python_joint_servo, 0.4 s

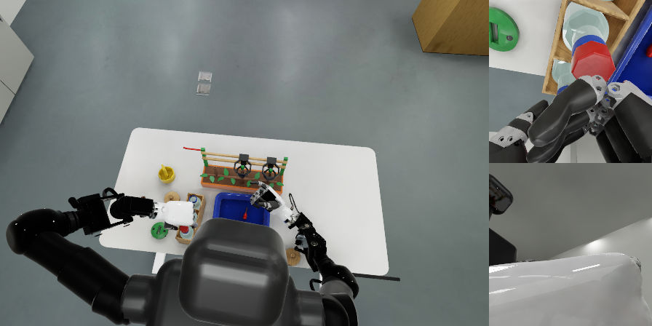R joints 20 -10 46 52 -47 43 41, 359 -60 205, -10 54 84, 90 41 -16, 78, tips -37 112 194, -30 208 191, -41 131 146, -61 134 136, -82 139 129. L joints -78 62 22 -109 121 12 -24, 241 182 126, -40 -8 -91, 20 -98 0, 48, tips 52 103 186, 55 185 196, 56 125 144, 76 130 135, 97 134 126. Camera -5 -34 1180, 44 2 -90, 8 -100 2
right.servo_j([0.357, -0.173, 0.799, 0.900, -0.813, 0.754, 0.718])
right.gripper.move(0.078)
right.move_thumb(-0.037, 0.112, 0.194)
right.move_index(-0.030, 0.208, 0.191)
right.move_middle(-0.041, 0.131, 0.146)
right.move_ring(-0.061, 0.134, 0.136)
right.move_little(-0.082, 0.139, 0.129)
left.servo_j([-1.368, 1.090, 0.390, -1.898, 2.121, 0.202, -0.420])
left.gripper.move(0.048)
left.move_thumb(0.052, 0.103, 0.186)
left.move_index(0.055, 0.185, 0.196)
left.move_middle(0.056, 0.125, 0.144)
left.move_ring(0.076, 0.130, 0.135)
left.move_little(0.097, 0.134, 0.126)

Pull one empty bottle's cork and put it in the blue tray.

right.gripper.move(0.082)
left.servo_j([-1.364, 1.089, 0.390, -1.901, 2.123, 0.202, -0.418])
left.gripper.move(0.045)
